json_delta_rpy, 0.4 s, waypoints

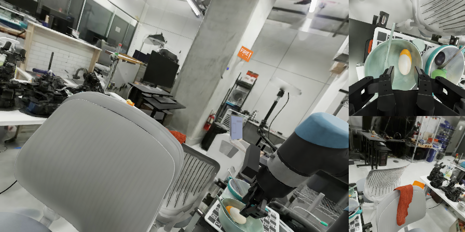R 254 100 273, 9 -36 -93, 22 -90 37, 36. Camera 305 605 520, 46 -85 -24, -75 -52 41

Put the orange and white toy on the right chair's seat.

{"arm": {"position": {"x": 2.4, "y": -17.9, "z": -50.7}, "rotation": {"roll": 1.6, "pitch": 0.4, "yaw": -1.7}}}
